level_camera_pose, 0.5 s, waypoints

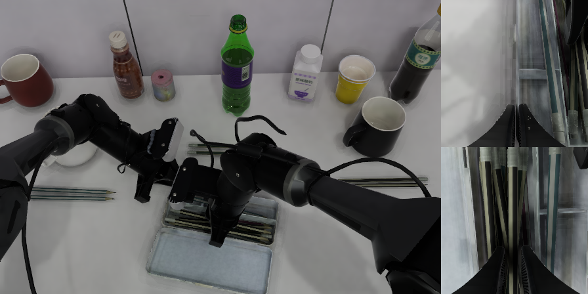R -15 677 294, -22 97 5, 25 1 97, 12. L -81 684 367, 65 75 -15, -20 -2 -98, 2. Camera 713, -1 84 55, 100 1 0
R496669323478597505525501597012 L480671342565575485480498402002

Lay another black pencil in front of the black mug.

R496669323478597505525501597000 L480671342565575485480498402000
